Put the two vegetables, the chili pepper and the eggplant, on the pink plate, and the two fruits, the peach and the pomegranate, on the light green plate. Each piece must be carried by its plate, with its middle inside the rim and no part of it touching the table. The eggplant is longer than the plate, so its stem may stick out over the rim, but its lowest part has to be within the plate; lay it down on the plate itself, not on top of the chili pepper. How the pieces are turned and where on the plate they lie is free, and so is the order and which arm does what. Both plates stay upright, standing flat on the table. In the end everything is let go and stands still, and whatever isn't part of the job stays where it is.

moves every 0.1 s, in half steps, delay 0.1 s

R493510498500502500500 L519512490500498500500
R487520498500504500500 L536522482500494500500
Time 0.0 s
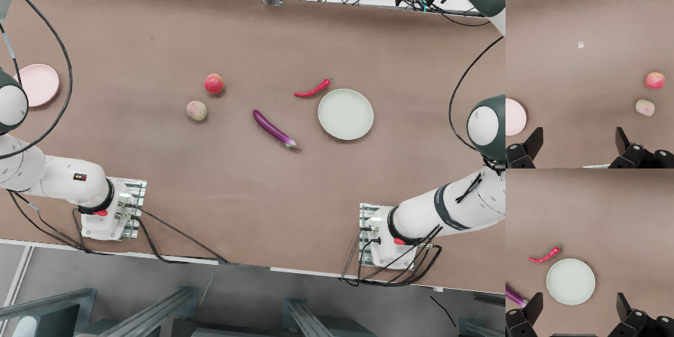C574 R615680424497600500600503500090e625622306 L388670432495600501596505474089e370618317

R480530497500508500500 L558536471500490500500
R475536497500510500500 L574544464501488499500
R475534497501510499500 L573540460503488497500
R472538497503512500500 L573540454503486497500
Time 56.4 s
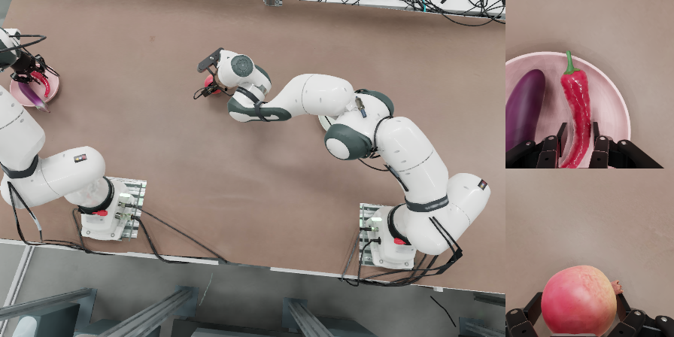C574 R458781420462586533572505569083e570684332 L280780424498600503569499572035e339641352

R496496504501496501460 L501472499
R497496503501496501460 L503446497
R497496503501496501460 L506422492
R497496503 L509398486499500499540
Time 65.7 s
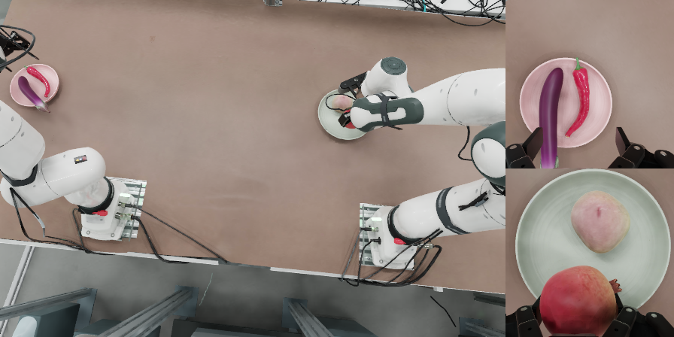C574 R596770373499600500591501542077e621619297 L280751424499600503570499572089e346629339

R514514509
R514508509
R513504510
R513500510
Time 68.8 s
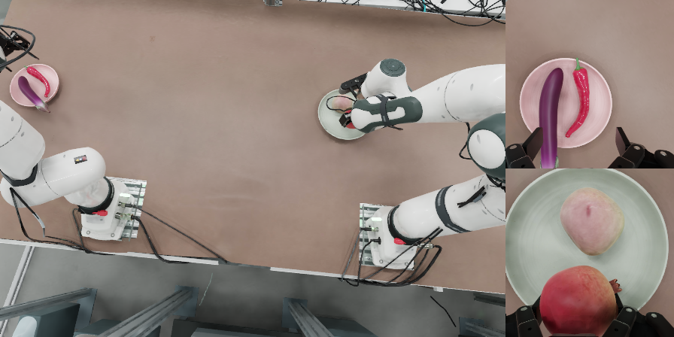C574 R598773374500600500591500541077e621620301 L280751424499600503570499572089e346629339

R500536500
R499530501
R497518503500500500514
R497510503500500500512
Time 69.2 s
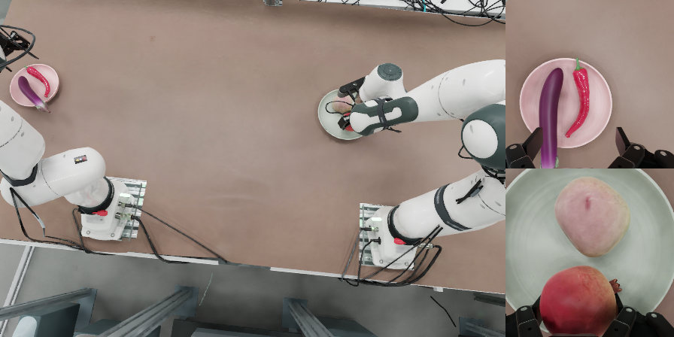C574 R598778374500600500591500541077e621622305 L280751424499600503570499572089e346629339

R497502503500500500512
R497500503501500501508
hold
hold
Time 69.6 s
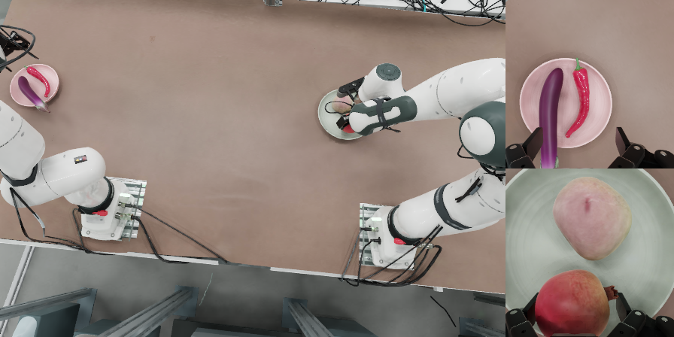C574 R598779375500600499591500541089e620622307 L280751424499600503570499572089e346629339

R499486499
R499472499
R499446499
R499420496
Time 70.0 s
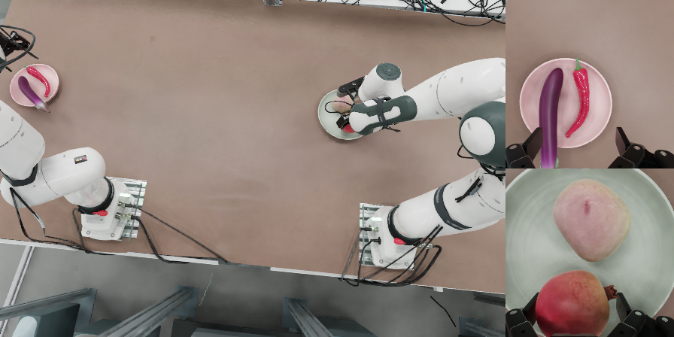C574 R598779375500600500591500541089e621622306 L280751424499600503570499572089e346629339

R502390490
R500372486
R496370482
R493378479
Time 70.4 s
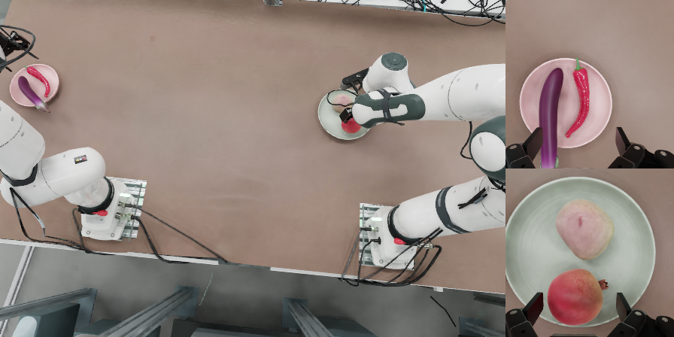C574 R599767377501600501592499540089e622619297 L280751424499600503570499572089e346629339

R489400474
R486420474
R483448474496498504500
R483468477496498504500
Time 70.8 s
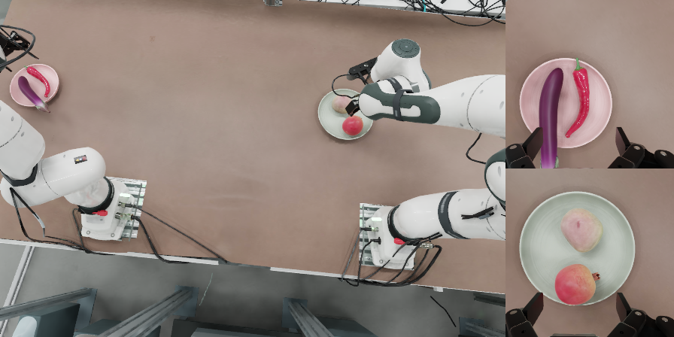C574 R600753377502600502592497540089e624617285 L280751424499600503570499572089e346629339

R483482477494498506500
R482488479494498506500
R482488479494498506500
R483488480496498507500
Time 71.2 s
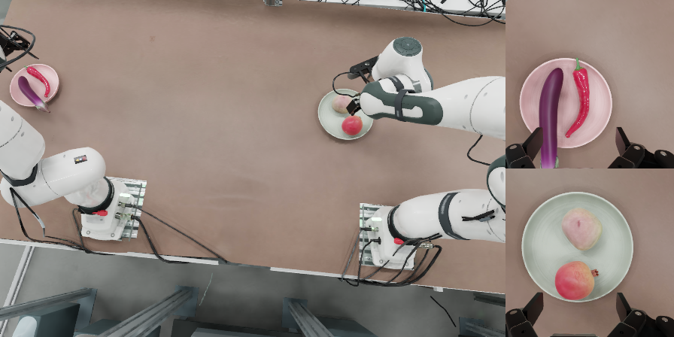C574 R600752377502600502592497540089e624616283 L280751424499600503570499572089e346629339

R482488481496498507500
R482488481496498507500
R482488481496498507500
R482488481497498506500
R482488481497496506500
R482488481497496506500
R483488480497496506500
R483488480497498506500
R483488480497498506500
R483488480497498506500
R483488480497498506500
R483488480497498506500
R486488483496498504500
R492488486
R496492490
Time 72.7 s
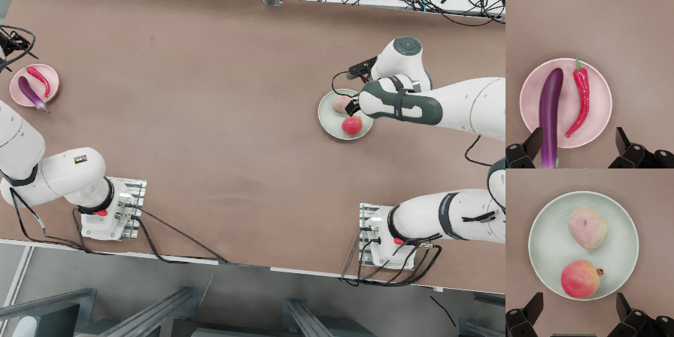C574 R598751376501600500592499540089e624616282 L280751424499600503570499572089e346629339

R499496493
R500498494
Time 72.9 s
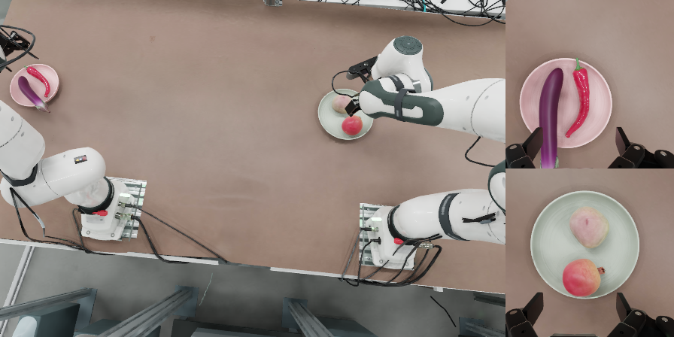C574 R598750375501600500592499540089e624616281 L280751424499600503570499572089e346629339

done
